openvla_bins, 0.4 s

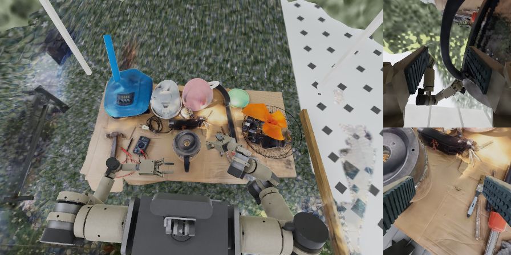R 118 68 1167, -32 -10 94, 87 -42 25, 71. L -113 232 1221, 100 3 7, -1 -84 54, 44. Camera 1326, 1 -45 -89

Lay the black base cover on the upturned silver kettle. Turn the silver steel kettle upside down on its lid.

129 128 128 128 128 128 243 127 128 128 128 128 128 147
